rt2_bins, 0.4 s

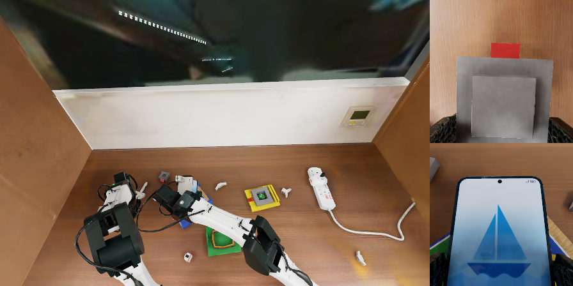R 385 207 113, 70 2 -71, 2 -100 -1, 76. L 313 453 50, -2 28 -96, 100 -7 -4, 60. Camera -49 68 882, 69 2 -72, 0 -100 -3

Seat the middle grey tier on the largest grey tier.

0 128 103 145 130 131 128 71 130 98 159 102 133 120 115
